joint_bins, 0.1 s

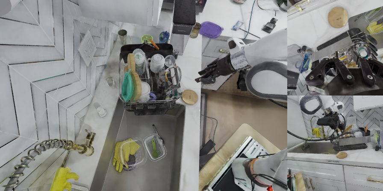R joints 4 -30 -12 -144 18 141 -38, 499 -27 209, 46 23 -86, -34 94 7, 45. Camera 379 423 765, 35 -29 -89, -65 -76 0

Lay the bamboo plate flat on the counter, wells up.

127 133 135 135 124 127 108 133
